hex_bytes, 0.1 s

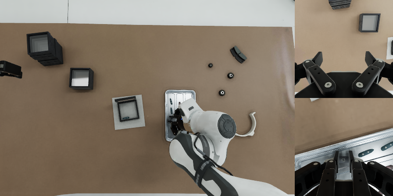R 135 870 33, -33 94 9, 27 0 96, 20. L -414 571 155, 1 100 3, 100 -1 0, 88. Camera 886, 3 99 15, 100 -3 0

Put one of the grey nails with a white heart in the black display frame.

8137FF7D9800800800FFF800800800800800800000
